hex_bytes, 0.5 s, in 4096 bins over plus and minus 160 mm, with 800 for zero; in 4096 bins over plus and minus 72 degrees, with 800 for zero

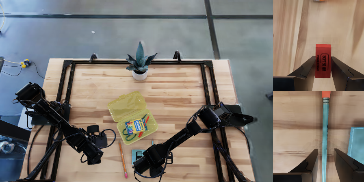R 78 1010 72, 2 100 0, -100 2 2, 20. L -205 986 133, 26 96 3, 13 0 -99, 19. Camera 1042, -1 91 42, 100 1 0

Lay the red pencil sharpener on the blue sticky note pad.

2B457D63D7285856559EDD44B7F93D7E380087BFFF
